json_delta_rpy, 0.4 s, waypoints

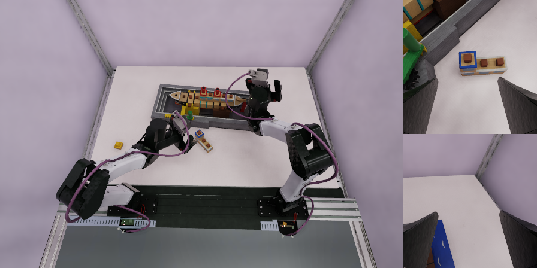R 469 -264 214, 88 -47 3, -44 -82 36, 85. L 281 80 107, 57 -73 -36, -79 -61 -2, 84. Camera -168 6 935, 48 2 -88, 2 -100 -2

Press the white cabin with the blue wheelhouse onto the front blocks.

{"right": {"position": {"x": -1.0, "y": -0.2, "z": 0.0}, "rotation": {"roll": 0.0, "pitch": 0.1, "yaw": 0.3}, "grip": 0.99}, "left": {"position": {"x": 14.6, "y": -27.7, "z": -2.0}, "rotation": {"roll": -6.9, "pitch": -4.5, "yaw": 3.0}}}
